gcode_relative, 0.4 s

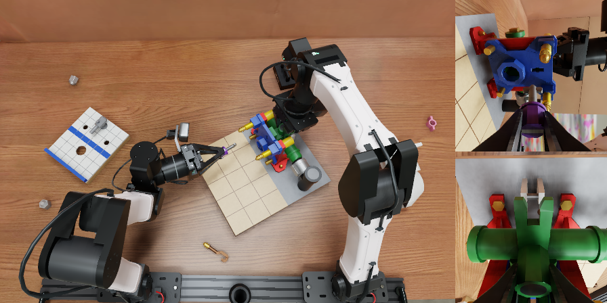R 374 -109 135, -12 18 -98, -88 -48 1, 26. L 305 54 146, 37 -92 -11, -4 -14 99, 18. Camera 25 33 888, 36 0 -93, 0 -100 0

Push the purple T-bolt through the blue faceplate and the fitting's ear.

T1 G91 G1 X0.0 Y0.0 Z0.0 A0.0 B0.0 C0.0 S0.0
T2 G91 G1 X14.2 Y-28.8 Z-5.4 A-3.3 B-0.7 C-1.3 S0.0
